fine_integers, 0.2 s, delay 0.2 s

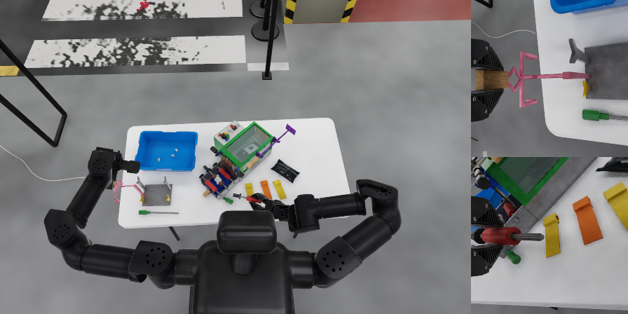R 341 -58 141, 52 53 -67, -84 20 -50, 24. L 400 601 201, -1 37 -93, -100 1 1, 26. Camera -93 15 1377, 47 1 -88, 1 -100 -1
34114,-5767,14070,-15998,16608,261,2367,39952,60064,20096,-20059,20267,4021,2596

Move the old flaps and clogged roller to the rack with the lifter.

34117,-5771,14067,-16001,16610,264,1048,40563,59050,30153,-15685,23327,3105,1182
